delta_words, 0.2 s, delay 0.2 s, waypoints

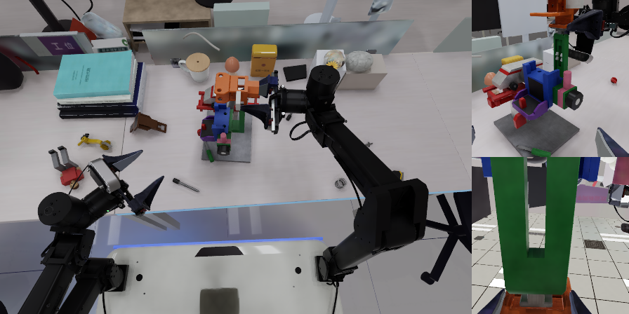R 25 499 364, -100 4 5, -5 0 -100, 46. L -199 543 204, 74 0 67, 67 1 -74, 86. Camera 793, 1 92 39, 100 -1 0

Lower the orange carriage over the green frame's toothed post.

R right 1 down 1 near 1 tipaway 0 close 46 L away 1 tipaway 0 open 1
